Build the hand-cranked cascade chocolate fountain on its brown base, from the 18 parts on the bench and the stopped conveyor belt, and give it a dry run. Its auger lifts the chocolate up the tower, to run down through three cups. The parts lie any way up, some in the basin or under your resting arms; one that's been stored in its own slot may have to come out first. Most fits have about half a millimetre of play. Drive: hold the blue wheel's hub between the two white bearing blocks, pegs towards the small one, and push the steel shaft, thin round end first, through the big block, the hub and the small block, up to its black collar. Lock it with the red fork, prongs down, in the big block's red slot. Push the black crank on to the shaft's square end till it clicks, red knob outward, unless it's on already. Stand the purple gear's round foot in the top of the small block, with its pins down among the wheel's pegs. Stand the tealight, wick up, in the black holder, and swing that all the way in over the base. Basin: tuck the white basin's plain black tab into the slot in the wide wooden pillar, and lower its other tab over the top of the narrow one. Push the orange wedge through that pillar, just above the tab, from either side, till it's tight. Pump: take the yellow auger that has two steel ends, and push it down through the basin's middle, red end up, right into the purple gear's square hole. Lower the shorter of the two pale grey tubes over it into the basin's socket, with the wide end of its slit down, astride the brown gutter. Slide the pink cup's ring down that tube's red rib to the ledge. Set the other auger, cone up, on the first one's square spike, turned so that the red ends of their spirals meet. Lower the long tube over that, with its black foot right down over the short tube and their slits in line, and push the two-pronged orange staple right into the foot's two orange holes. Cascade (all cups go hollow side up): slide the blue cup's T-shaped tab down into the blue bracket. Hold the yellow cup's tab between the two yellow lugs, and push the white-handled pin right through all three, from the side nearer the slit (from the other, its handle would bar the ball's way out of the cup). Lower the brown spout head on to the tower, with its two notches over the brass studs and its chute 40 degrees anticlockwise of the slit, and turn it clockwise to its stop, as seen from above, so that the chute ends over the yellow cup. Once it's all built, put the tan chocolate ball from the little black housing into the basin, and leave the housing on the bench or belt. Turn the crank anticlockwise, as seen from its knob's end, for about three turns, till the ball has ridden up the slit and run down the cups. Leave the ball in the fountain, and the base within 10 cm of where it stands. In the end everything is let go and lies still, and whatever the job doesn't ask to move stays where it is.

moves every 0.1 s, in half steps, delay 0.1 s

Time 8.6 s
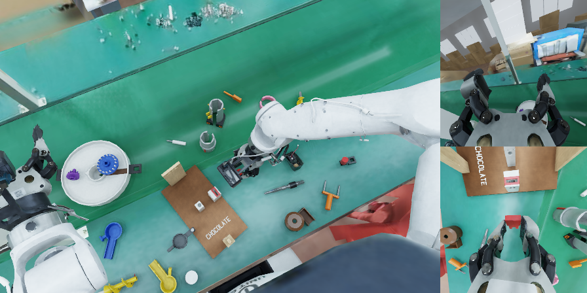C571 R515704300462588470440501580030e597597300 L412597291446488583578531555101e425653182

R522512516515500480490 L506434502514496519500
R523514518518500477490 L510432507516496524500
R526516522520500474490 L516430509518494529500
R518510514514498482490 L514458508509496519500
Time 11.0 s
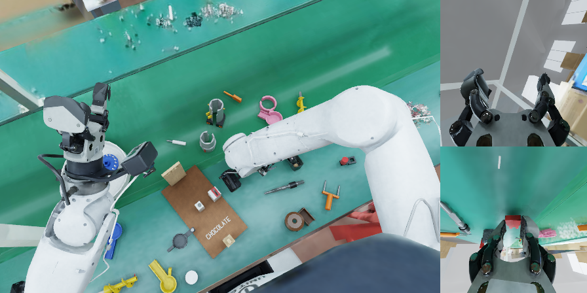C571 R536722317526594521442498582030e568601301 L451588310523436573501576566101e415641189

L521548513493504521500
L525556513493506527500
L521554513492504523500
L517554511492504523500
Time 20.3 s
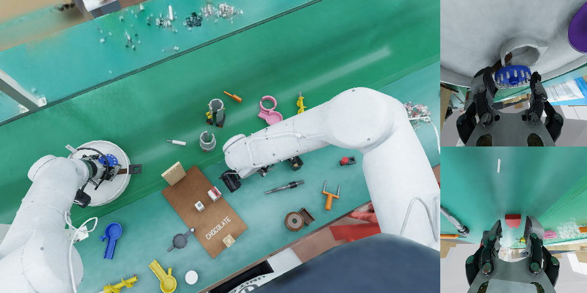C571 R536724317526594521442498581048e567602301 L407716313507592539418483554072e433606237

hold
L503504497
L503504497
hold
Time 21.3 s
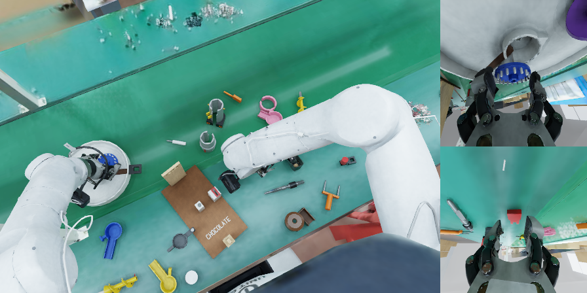C571 R535718315526595520442498582048e569598300 L408711312507592538417485554060e433600237

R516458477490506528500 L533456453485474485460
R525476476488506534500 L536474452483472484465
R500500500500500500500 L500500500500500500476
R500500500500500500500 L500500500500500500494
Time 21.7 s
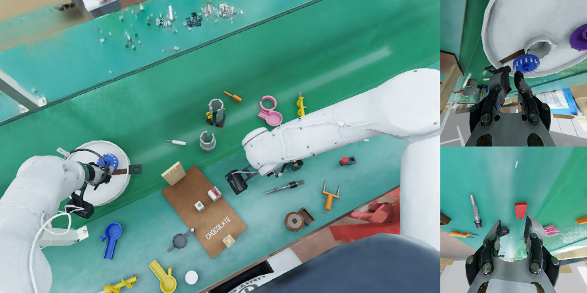C571 R538712312511598514445494584048e583591301 L413704305510595530409496541003e431588235

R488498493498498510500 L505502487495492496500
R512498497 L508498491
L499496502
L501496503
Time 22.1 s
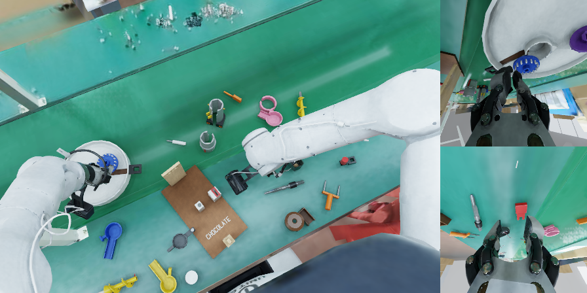C571 R537712311509599514445494583048e583591301 L413705304510595529408497540000e432588235

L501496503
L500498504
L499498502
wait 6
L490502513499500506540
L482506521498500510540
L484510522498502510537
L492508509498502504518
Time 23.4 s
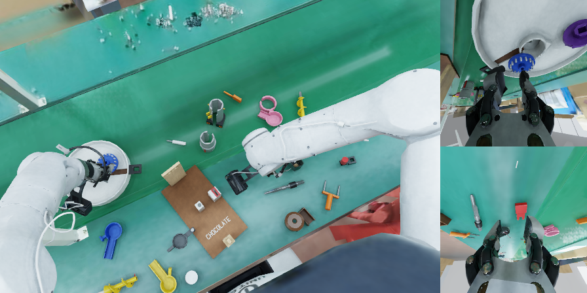C571 R537712311509599514445493583048e583591301 L410705307505596529409493540039e432590236

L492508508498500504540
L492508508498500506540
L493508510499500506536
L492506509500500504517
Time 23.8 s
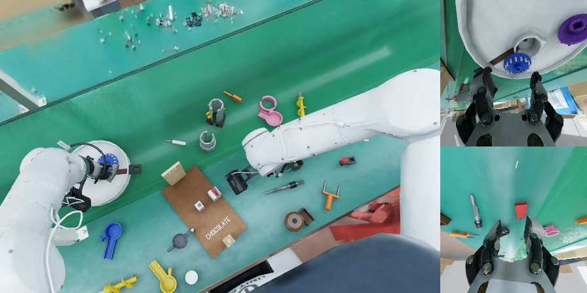C571 R537712311509599514445493583048e583591301 L409706309502596529409490540084e433592237

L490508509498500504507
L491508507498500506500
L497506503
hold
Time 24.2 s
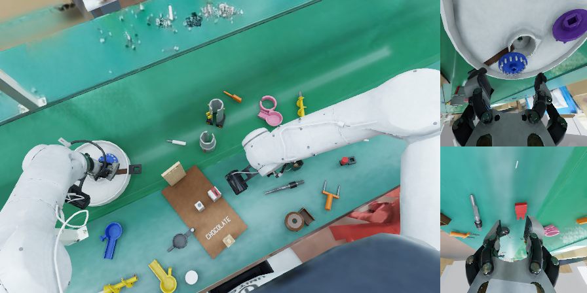C571 R537712311509599514445493583048e583591301 L407706311499596528409488540090e434594238

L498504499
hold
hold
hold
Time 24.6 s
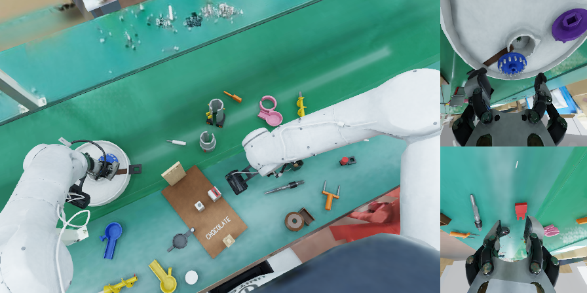C571 R537712311509599514445493583048e583591301 L407707311499596528409487540090e434595238

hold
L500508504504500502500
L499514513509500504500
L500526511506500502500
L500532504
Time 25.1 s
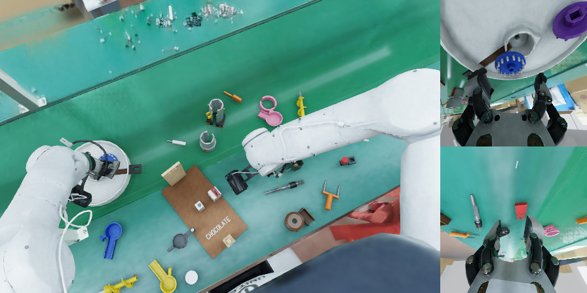C571 R537712311509599514445493583048e583591301 L406708313497595532409484539090e435596238

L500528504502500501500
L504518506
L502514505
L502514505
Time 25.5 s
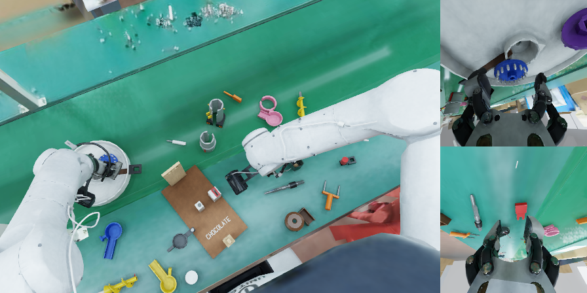C571 R537712311509599514445493583048e583591301 L406713313497595532409483539090e435601239

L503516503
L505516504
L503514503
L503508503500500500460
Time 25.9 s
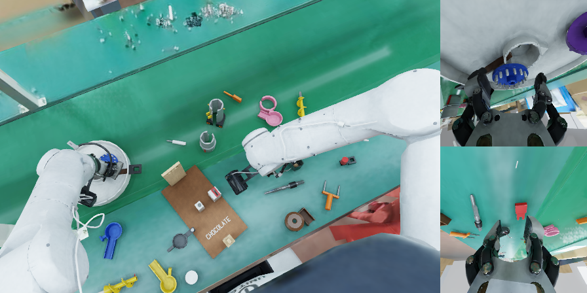C571 R537712311509599514445493583048e583591301 L406716314496594533410483539090e435605239

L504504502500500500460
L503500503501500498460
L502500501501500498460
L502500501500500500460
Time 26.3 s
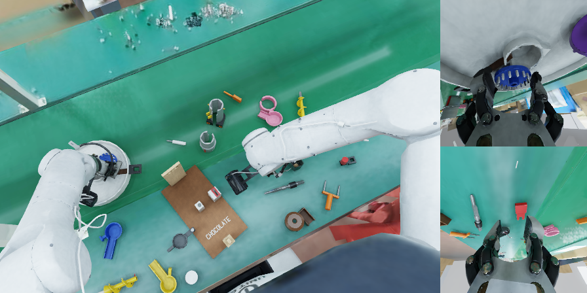C571 R537712311509599514445493583048e584591301 L406717314497595532410483539073e436606239

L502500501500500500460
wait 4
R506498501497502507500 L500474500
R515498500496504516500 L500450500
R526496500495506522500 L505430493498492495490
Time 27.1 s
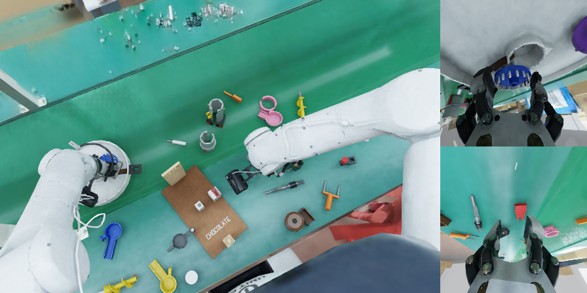C571 R537712311505599513446492584048e587591301 L407715314497595532410484540073e435603239

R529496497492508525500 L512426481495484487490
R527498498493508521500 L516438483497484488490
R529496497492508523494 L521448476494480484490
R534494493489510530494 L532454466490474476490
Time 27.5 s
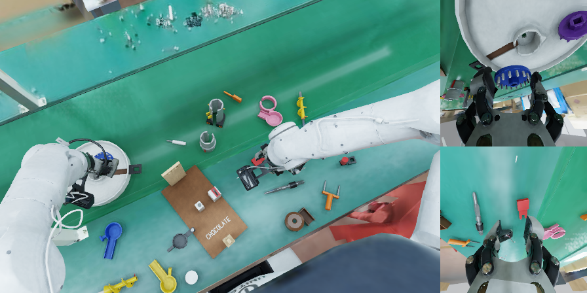C571 R541711311488599508451487586047e603591297 L410702310501596528405493530073e433590237

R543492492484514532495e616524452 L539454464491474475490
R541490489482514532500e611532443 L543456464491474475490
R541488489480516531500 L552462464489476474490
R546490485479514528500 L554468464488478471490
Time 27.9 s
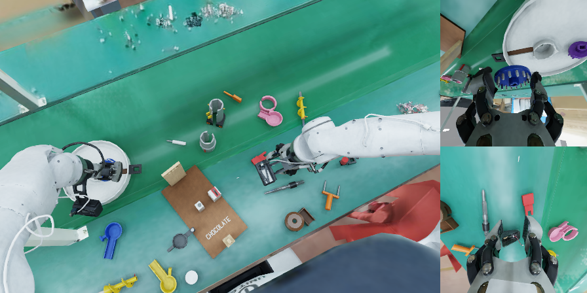C571 R549708308463593497462488592042e625596287 L419694301516596521401515509073e430580232

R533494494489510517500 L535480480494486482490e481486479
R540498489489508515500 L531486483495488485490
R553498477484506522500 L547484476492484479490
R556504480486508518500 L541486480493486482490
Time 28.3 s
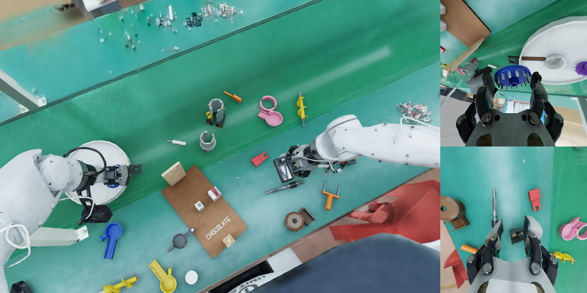C571 R558707304450586489468493594042e638604274 L428691295528594517404529496073e426577228

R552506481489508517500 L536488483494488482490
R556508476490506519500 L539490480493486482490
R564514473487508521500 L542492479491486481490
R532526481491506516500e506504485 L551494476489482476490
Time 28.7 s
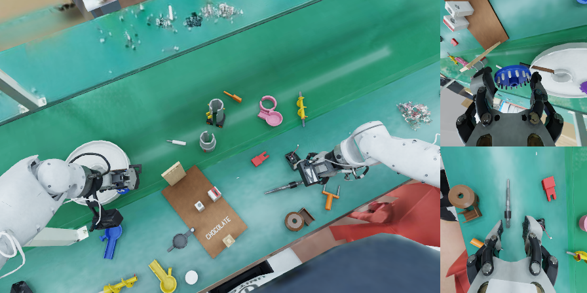C571 R569709298439578484471497596042e647613260 L436690291539591515410541485073e424577225

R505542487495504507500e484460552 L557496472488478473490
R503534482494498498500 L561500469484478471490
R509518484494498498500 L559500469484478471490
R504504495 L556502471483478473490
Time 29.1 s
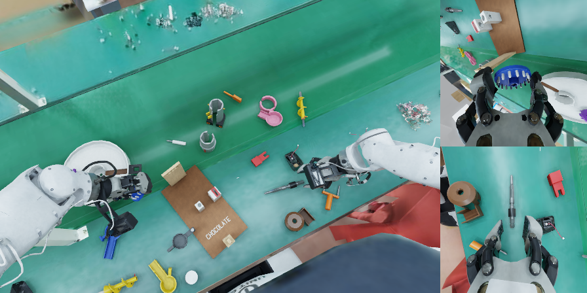C571 R570714297436575484473498596042e646612262 L446689286552584513422554469073e421578223

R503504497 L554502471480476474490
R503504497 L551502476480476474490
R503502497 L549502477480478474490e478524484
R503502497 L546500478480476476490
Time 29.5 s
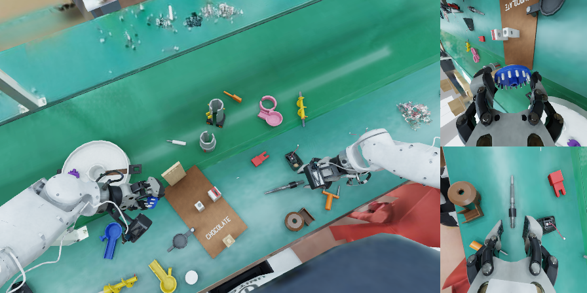C571 R570714297436575483473498596042e646612262 L457689281565575513440561449073e418581221

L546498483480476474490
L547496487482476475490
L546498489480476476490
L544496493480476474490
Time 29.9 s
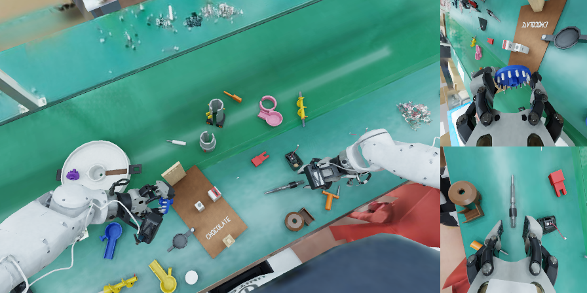C571 R570714297436575483472498596042e646612262 L467689277575564515461561431073e415585218

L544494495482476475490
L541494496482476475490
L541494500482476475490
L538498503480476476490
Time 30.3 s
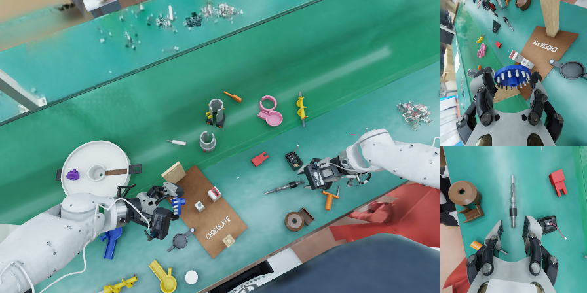C571 R570714297436575483472498596042e646612262 L477688277583551523489555417073e413591217

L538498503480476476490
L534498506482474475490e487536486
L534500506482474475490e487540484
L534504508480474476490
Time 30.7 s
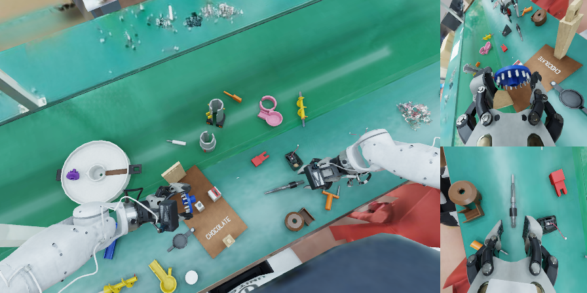C571 R570714297436575483472498596042e646612262 L483687278586541531511544411073e412596215

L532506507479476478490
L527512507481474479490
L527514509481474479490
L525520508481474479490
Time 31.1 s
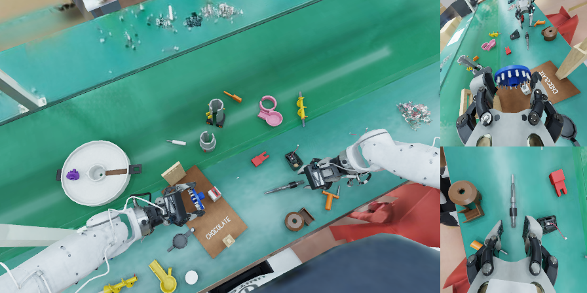C571 R570714297436575483472498596042e646612262 L489689280585532542534528410073e411603214

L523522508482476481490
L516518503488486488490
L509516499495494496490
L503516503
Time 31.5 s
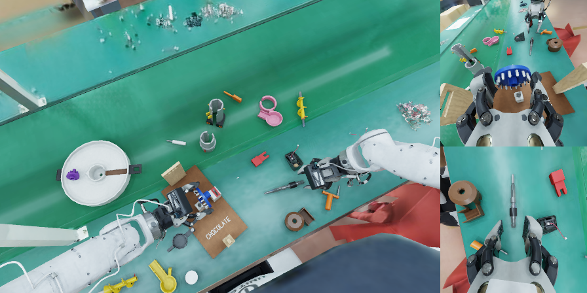C571 R570714297436575483472498596042e646612262 L493692281582528550548514413073e411609214

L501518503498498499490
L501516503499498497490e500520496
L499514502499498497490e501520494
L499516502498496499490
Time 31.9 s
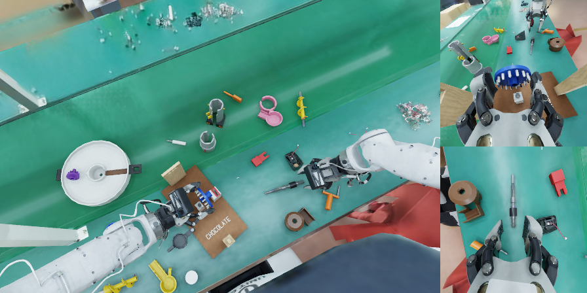C571 R570714297436575483472498596042e646612262 L494695281582527551549512414073e412613214

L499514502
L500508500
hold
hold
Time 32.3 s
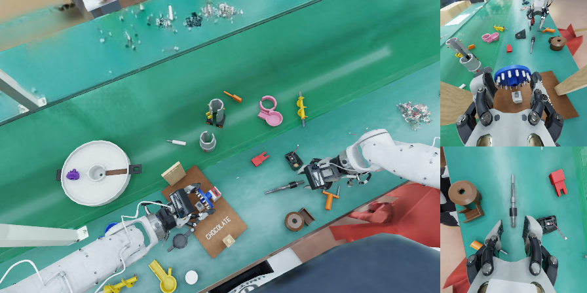C571 R570714297436575483472498596042e646612262 L494697281581528552550512415073e412615214

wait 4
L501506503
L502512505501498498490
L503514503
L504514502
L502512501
